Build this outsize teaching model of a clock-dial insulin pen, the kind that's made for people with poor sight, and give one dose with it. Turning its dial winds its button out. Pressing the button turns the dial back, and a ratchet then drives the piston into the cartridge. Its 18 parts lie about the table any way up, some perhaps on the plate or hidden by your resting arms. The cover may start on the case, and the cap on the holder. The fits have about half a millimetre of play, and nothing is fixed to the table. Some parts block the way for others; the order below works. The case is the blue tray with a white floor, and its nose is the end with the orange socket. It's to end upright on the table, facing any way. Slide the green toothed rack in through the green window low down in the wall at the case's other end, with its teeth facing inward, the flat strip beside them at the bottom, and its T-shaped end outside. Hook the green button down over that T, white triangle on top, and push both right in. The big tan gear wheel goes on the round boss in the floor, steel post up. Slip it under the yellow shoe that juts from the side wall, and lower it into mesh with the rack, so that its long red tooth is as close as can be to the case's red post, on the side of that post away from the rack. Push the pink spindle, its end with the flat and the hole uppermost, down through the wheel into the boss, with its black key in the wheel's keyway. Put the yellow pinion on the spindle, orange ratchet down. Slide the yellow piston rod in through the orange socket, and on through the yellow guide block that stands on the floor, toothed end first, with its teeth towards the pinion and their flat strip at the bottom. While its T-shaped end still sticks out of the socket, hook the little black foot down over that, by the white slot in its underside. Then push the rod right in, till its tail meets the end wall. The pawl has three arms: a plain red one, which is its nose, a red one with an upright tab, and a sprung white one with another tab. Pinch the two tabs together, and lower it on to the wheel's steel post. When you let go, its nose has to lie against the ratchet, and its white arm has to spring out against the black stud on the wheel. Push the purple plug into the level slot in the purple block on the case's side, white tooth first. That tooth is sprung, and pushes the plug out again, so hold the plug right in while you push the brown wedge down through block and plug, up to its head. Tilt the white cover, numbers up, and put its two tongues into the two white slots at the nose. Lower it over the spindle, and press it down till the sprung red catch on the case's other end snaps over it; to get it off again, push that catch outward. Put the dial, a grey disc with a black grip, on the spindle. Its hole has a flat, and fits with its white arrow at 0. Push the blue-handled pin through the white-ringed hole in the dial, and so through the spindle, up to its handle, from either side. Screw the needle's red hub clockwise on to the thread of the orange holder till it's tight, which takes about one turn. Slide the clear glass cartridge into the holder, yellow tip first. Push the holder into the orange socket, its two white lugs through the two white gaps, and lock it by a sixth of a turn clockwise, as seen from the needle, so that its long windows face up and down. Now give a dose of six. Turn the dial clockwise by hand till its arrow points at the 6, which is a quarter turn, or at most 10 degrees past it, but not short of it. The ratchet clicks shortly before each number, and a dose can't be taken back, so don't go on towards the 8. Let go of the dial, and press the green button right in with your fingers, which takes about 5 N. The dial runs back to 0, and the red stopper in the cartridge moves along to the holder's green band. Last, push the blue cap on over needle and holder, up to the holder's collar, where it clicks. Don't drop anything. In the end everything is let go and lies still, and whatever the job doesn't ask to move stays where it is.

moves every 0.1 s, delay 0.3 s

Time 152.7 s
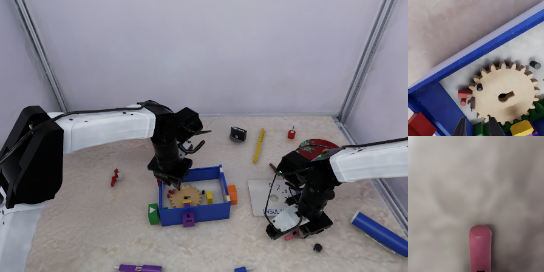C540 R563663345500600500463500593031 L478646372504599512593500462018

L496478503503499499500
L496479503503499499500
L497480503503499499500
R500499500500499500494 L497482504503499498500
